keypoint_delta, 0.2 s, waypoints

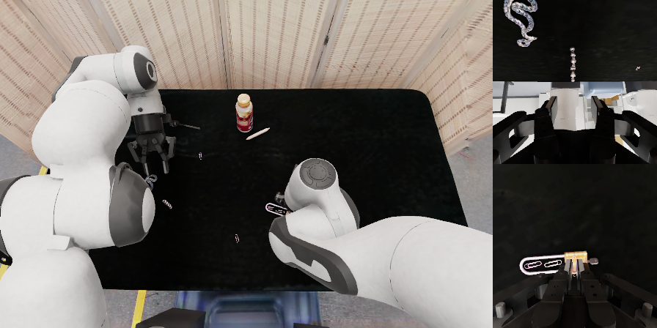R 130 807 178, 0 100 0, 91 0 -42, 7. L -272 719 282, 12 52 -85, 99 -4 11, 42. Camera 857, -1 92 38, 100 2 0

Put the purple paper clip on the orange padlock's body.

R508505494504500495493500502 L500500500500501500500500500
